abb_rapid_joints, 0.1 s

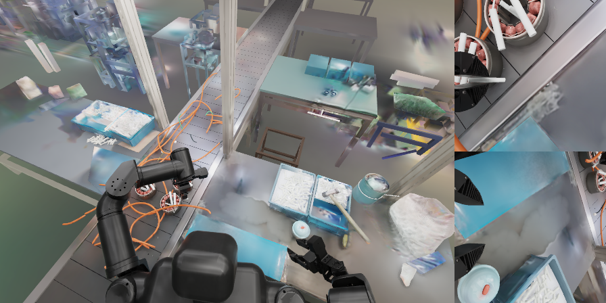R joints 76 -29 -72 -155 -44 37 46, 225 -336 155, 54 45 -71, 64 -77 0, 52. L joints 66 153 63 -92 78 81 -28, 455 207 103, -8 14 -99, -88 -47 0, 7. Camera -53 -64 1149, 62 4 -78, 7 -100 0
T_ROB_R: MoveAbsJ [75.9,-29.5,-72.0,-155.4,-44.0,37.4,46.5], vmax, fine, tool0;
T_ROB_R: g_MoveTo 51.5;
T_ROB_L: MoveAbsJ [66.4,152.5,62.6,-91.7,77.7,80.6,-27.8], vmax, fine, tool0;
T_ROB_L: g_MoveTo 6.8;

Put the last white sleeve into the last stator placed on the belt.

T_ROB_R: g_MoveTo 52.2;
T_ROB_L: MoveAbsJ [58.3,153.7,46.6,-99.2,61.9,73.4,-43.8], vmax, fine, tool0;
T_ROB_L: g_MoveTo 0.0;
